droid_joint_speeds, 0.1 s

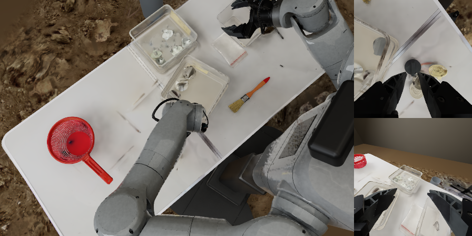R joints -118 -78 125 -135 -3 50 47, 359 -323 240, 79 16 -59, 24 -97 5, 79. L joints 15 -60 24 -105 15 21 -62, 301 46 61, 3 -1 -100, -50 87 -2, 26. Camera 204 206 1060, 13 -19 -97, -82 -57 0

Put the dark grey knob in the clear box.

[0.00, 0.00, 0.00, 0.00, 0.00, 0.00, 0.00, 0.00, 0.08, -0.04, 0.04, 0.12, 0.03, -0.03, 0.08, 0.67]
